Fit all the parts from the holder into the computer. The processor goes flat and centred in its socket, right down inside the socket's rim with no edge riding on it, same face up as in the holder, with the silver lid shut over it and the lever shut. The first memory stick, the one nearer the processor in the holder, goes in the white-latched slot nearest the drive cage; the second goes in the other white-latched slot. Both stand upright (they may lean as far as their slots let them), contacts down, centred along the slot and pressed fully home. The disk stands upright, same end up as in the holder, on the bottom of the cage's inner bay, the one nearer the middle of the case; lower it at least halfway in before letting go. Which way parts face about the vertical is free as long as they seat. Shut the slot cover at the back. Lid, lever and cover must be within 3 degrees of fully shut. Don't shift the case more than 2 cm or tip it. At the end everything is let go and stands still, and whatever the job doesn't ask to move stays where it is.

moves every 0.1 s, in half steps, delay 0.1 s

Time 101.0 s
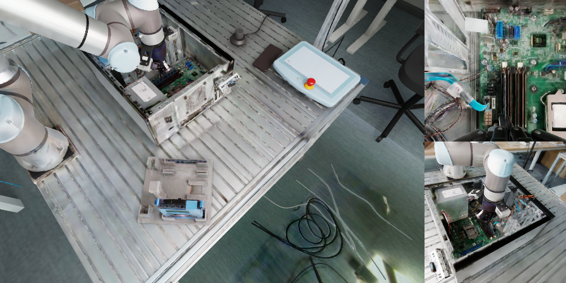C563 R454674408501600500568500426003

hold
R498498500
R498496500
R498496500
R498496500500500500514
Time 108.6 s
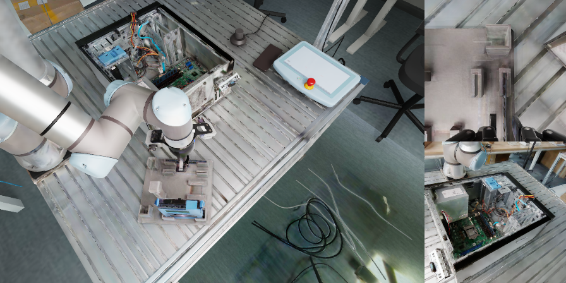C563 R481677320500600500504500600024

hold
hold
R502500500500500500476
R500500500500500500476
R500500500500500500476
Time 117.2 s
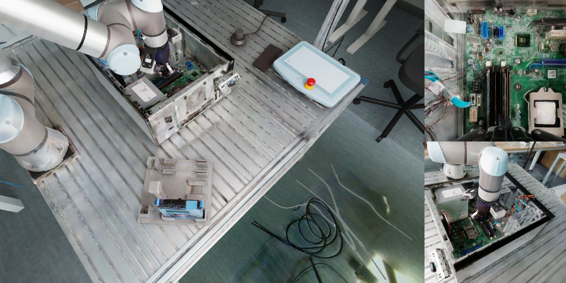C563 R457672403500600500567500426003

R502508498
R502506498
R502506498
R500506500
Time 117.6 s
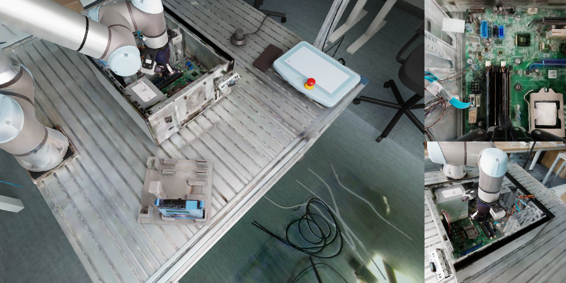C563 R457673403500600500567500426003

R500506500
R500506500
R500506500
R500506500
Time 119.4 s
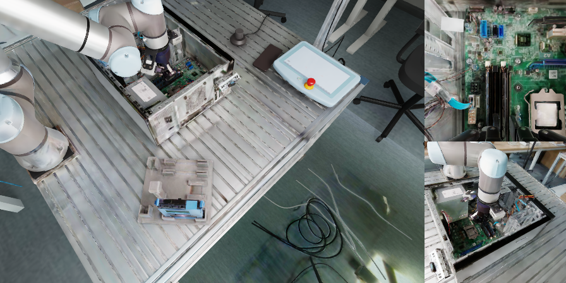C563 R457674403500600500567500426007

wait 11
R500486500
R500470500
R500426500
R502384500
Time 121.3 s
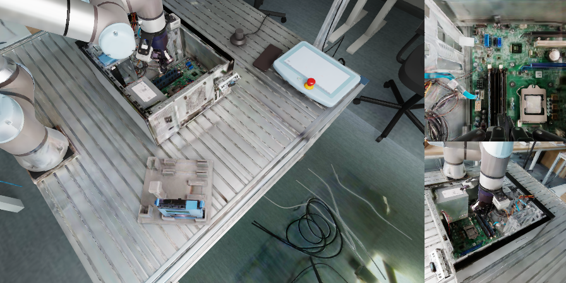C563 R458653403500600500568500426006

R515320409500452500540
R524350368500430500540
R530398331500408500540
R534436307500394500535
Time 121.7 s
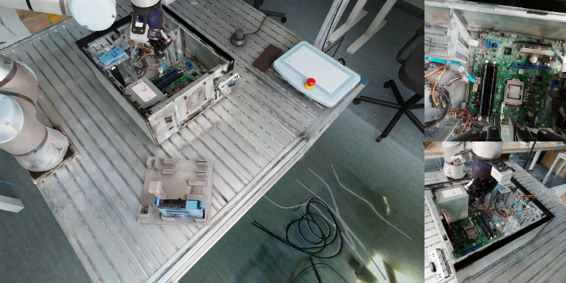C563 R461632389500600500585500447037

R536464293500386500520
R538482285500382500506
R537492279500380500509
R537496275500378500500
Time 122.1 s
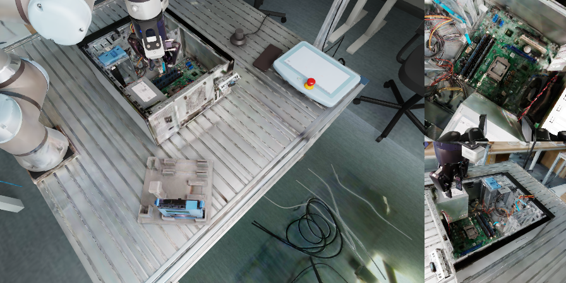C563 R466629365500600500600500490050

R538498271500376500500
R539498267500374500500
R539498263500372500500
R540498259500370500500
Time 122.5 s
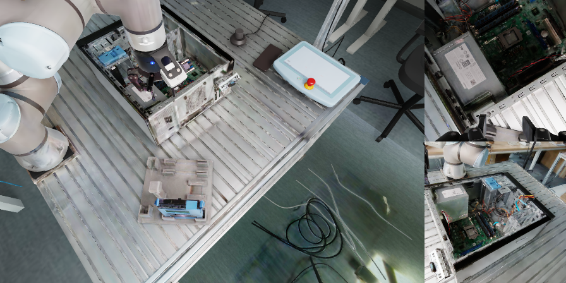C563 R470629343500600500595500531050

R543498256500368500500
R545498252500366500500
R546498250500364500500
R546498248500364500500
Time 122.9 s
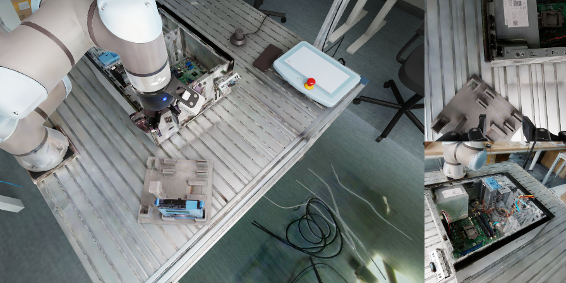C563 R475629315500600500565500576050

R544500260500370500500
R540502271500376500500
R534520309500398500500
R525538350500420500500
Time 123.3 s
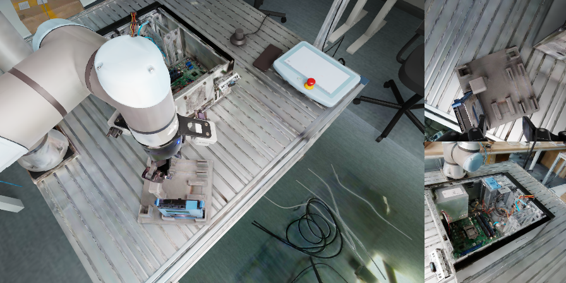C563 R480629291500600500526500597050

R516544401500448500500
R510544441500468498500
R506532466500484498500
R503522484500492500500
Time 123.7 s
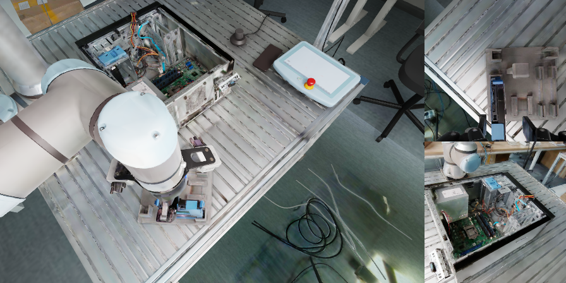C563 R482634280500600500505500600050

R499514492
R499508496
R498504498
hold
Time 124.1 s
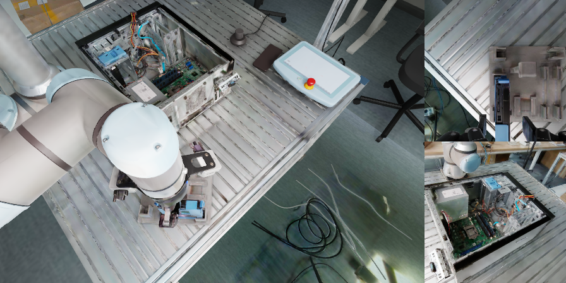C563 R482635279500600500504500600050

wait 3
R500510500
R500522502
R500538502
R500548502
R500550502
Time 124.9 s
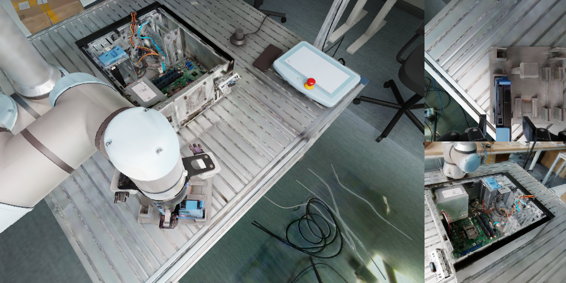C563 R482639279500600500504500600050

R500550502
R500544502
R500538502
R502526502
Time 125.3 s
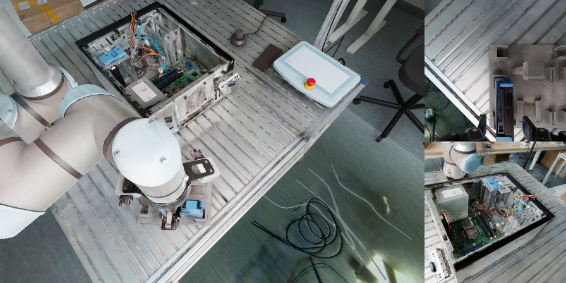C563 R481644279500600500504500600050

R502516502
R502508502
R502504502
hold
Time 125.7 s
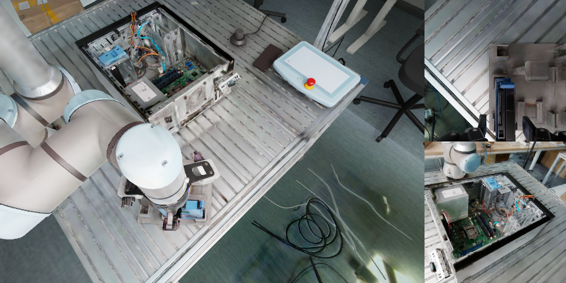C563 R481646279500600500504500600050

hold
R500500500500500498460
R500500500500500498460
R500500500500500498460
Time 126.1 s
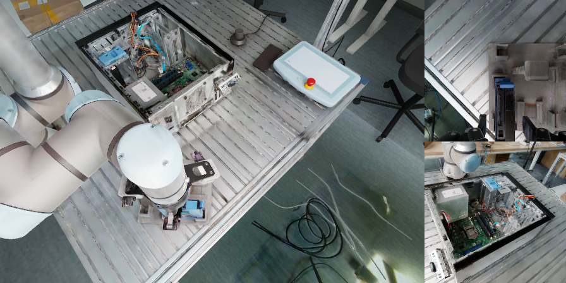C563 R481647279500600500504500600050

hold
R500496498500500500465
R500496498500500500476
R500496498500500500476
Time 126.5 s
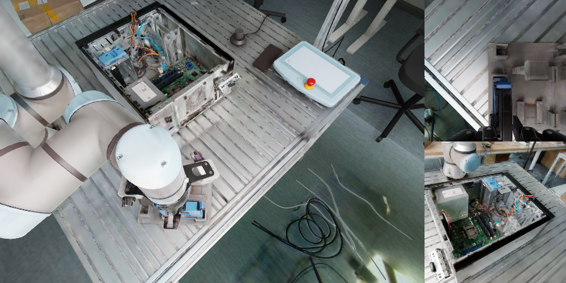C563 R481647279500600500504500600024

R500496500500500500476
hold
hold
hold
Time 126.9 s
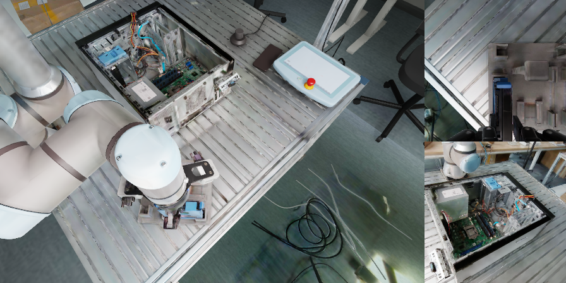C563 R481646279500600500504500600024

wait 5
R500486500
R500470500
R500422500
R500380500
R500336500
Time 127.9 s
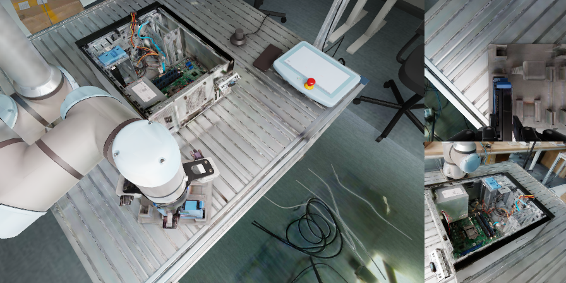C563 R482641279500600500504500600024

R500304500
R497286506
R494274511
R487292553500508500490
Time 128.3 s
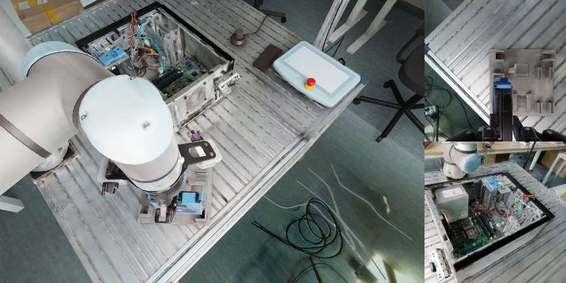C563 R482614280500600500504500600024

R479312592500514500490
R470364643500520500490
R462410678500526500490
R458448704500528500490
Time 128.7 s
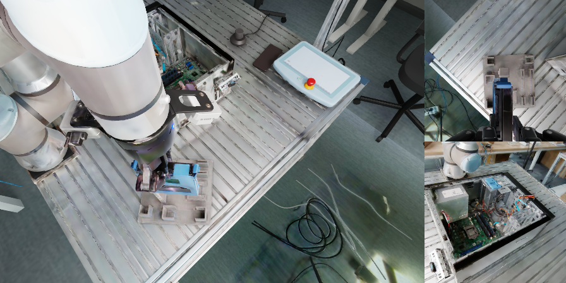C563 R480597291500600500510500600024

R456474716500530500490
R453490723500532500490
R452496727500532500490
R450500727500532500490
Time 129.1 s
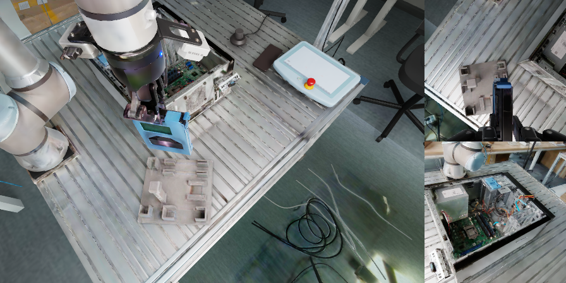C563 R475594318501600500522500597024

R450502729500532502490
R450502729500532502490
R450502729500532502490
R450502729500532500490
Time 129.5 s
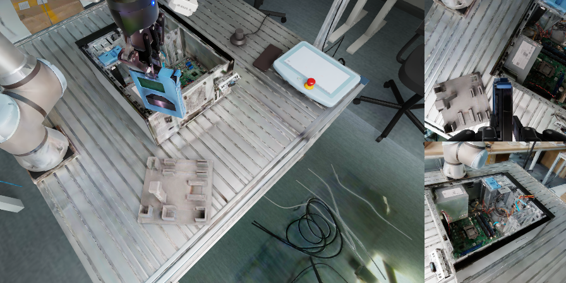C563 R469593349500600500537500593024

R450502729500532500490
R450502729500532500490
R454502730500532500490
R454500730500532500490
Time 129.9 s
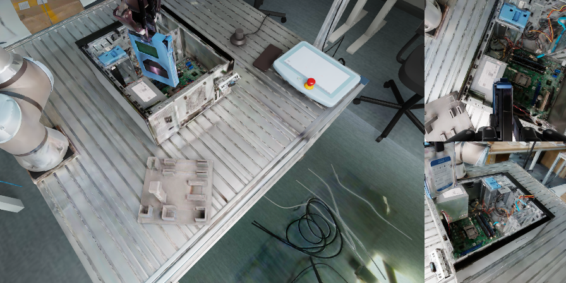C563 R464594373500600500547500588024

R454500730500532500490
R454502730500532500490
R454502730500532500490
R456502730500532500490
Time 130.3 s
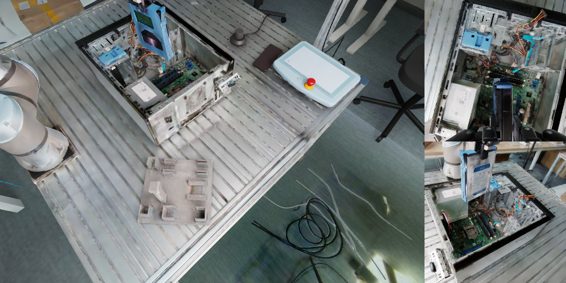C563 R458593404500600500560500580024

R456502730500532500490
R458510718500530500490
R460520706500528500490
R467544663500522500490
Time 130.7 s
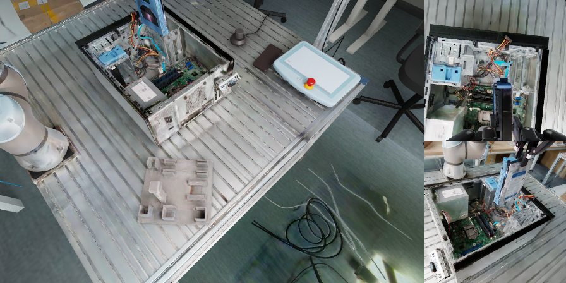C563 R453594430500600500570500572024

R475566624500518500490
R483568578500512500490
R490562547500508500490
R494548523
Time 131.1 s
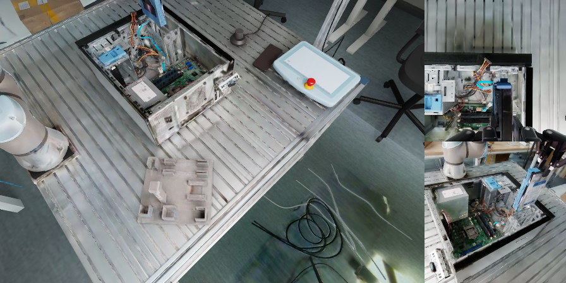C563 R450601441500600500574499568024

R498532512
R499520506
R500512502
R500508500
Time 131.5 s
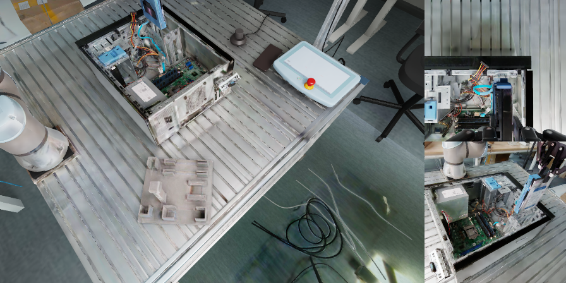C563 R450604442500600500574499567024

R502506500
R502504500
hold
hold
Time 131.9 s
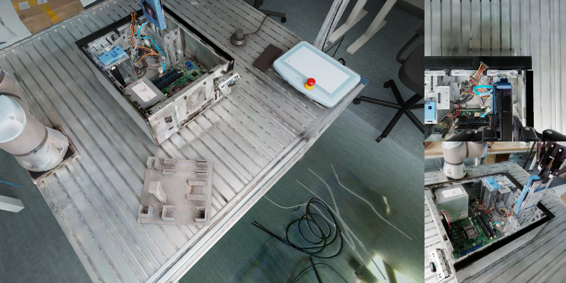C563 R450604443500600500574500567024

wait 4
R500500500
R500502500
R500504502
R500506502
R500508502498498500490
R500510502
R500510502
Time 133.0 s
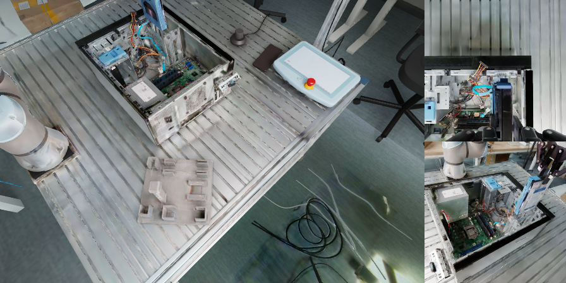C563 R450605443500600500574500567024

R500510502
R500510502
R500510502
R498512502
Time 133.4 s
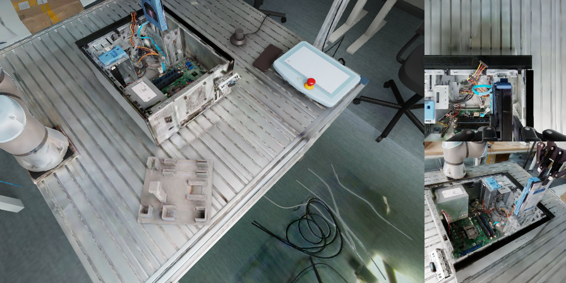C563 R451606443501600499574500567024

R498512502
R498510502
R498510500
R498510500
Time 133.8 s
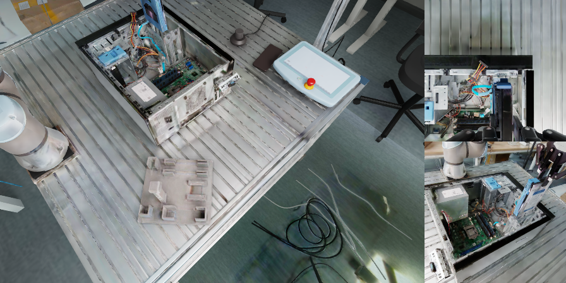C563 R451607443500600499574500567024

R500512500
R500512500
R500512500
R500510500
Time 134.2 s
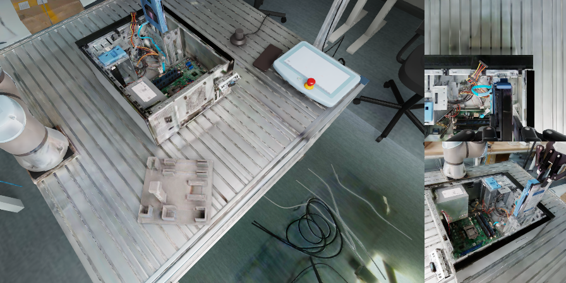C563 R451608443501600499574500568024

R498510500
R498510500
R498510500
R498510500
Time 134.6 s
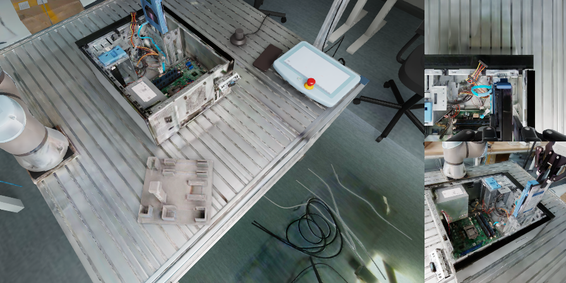C563 R451609443500600499574500568024

R500508500
R500508500
R500506500
R500506500
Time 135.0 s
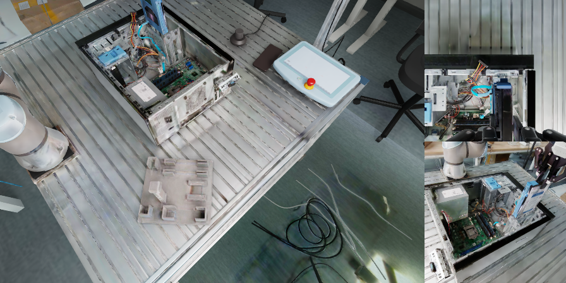C563 R451609443500600499574500568024

R498504500
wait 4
R500514500
R500528500
R500554500
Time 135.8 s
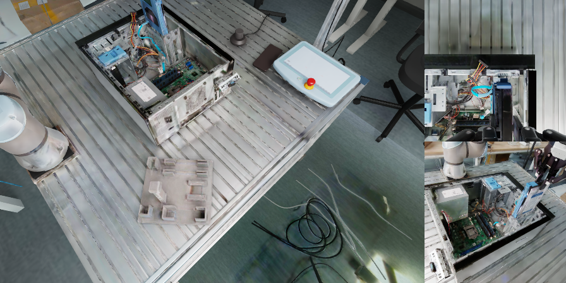C563 R450610443500600499574500568024

R500574500
R500590500
R500598500
R500602500
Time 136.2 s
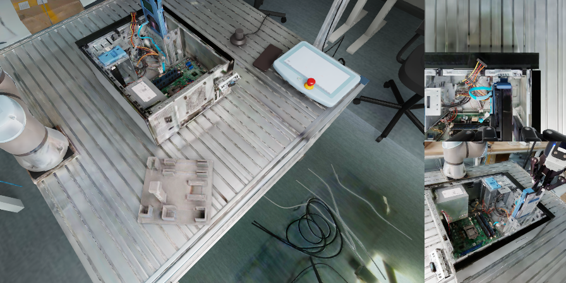C563 R450621443500600499574500568024

R500604500
R500602500
R500600500
R500586500
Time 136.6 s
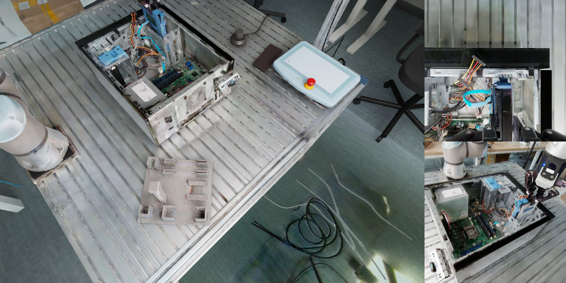C563 R450632443500600499574500568024

R500572498
R500556498
R500544500
R500530500
